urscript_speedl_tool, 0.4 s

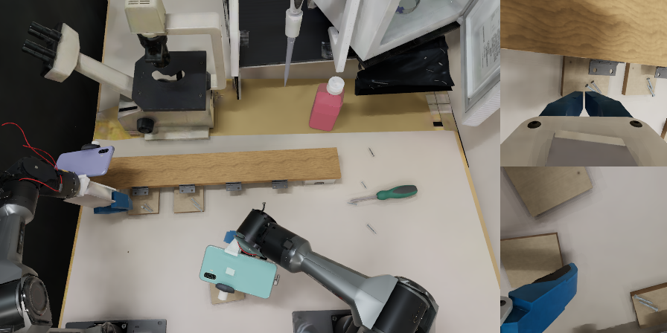R 9 930 177, -8 100 5, -96 -9 26, 97. L -308 914 270, 40 90 16, 89 -42 15, 2. Camera 973, 1 92 38, 100 -1 0

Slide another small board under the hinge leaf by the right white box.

speedl(in_tool([0.001, -0.013, -0.002, 0.06, 0.01, -0.19]), a=5) # right
rq_move(60) # right
speedl(in_tool([0.001, 0.000, -0.001, 0.00, 0.00, 0.00]), a=5) # left
rq_move(249) # left
